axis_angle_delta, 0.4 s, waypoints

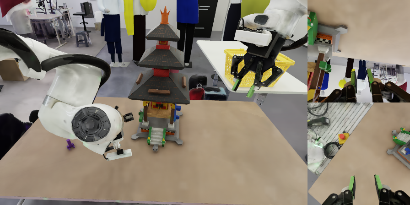R 353 -248 315, -25 28 -93, 75 66 0, 42. L 397 163 132, 76 7 -65, -27 94 -21, 26. Camera -101 18 577, 82 1 -57, 3 -100 2

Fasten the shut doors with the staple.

right position: 0.0 0.0 0.0; gripper: 4.2
left position: -0.9 9.5 -2.4; rotation: -0.31 0.89 0.35 27.6; gripper: 2.6
